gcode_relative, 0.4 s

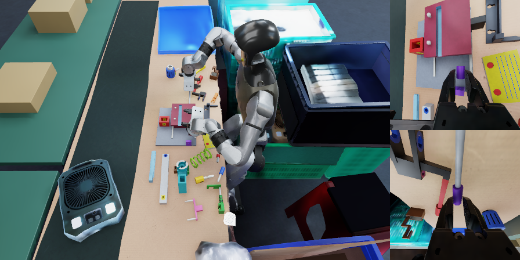R 234 -275 31, -3 -26 -97, 100 -8 -1, 15. L 241 39 56, 17 -54 -82, -97 7 -25, 15. Camera 260 737 948, -3 -61 -79, -100 5 0

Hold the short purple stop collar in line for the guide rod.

T1 G91 G1 X0.3 Y6.5 Z0.0 A0.0 B0.0 C0.0 S0.0
T2 G91 G1 X1.5 Y5.4 Z-11.6 A1.0 B0.0 C0.6 S0.0
